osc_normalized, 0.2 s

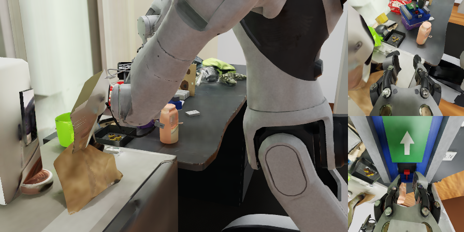R 425 -103 120, -1 0 -100, -62 -79 0, 31. L 309 258 180, 43 -80 -42, -88 -47 0, 34. Camera -169 1136 543, 36 -86 -35, -92 -39 -1

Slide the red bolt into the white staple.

[0.005, 0.002, -0.017, 0.000, -0.014, -0.011, 0.50, 0.000, 0.000, 0.000, 0.000, 0.000, 0.000, 0.45]
